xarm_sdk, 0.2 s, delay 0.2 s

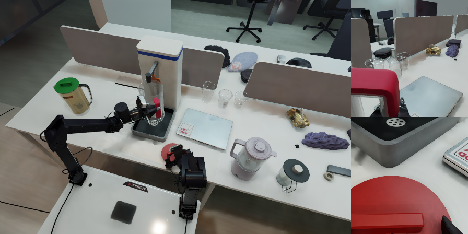R 286 -158 28, 70 59 -42, 66 -75 3, 87. L 390 -35 280, 62 -79 4, -79 -62 -1, 13. Camera -210 -290 1056, 58 15 -80, 27 -96 1
right.set_servo_cartesian([285.9, -157.5, 27.7, 175.7, -65.4, 44.9])
right.set_gripper_position(846)
left.set_servo_cartesian([390.3, -34.7, 279.8, -14.2, -87.5, 142.4])
left.set_gripper_position(125)

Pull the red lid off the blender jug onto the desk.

right.set_servo_cartesian([285.9, -157.3, 28.2, 175.7, -65.5, 45.0])
right.set_gripper_position(850)
left.set_servo_cartesian([389.4, -34.1, 281.9, -16.8, -87.0, 145.6])
left.set_gripper_position(0)
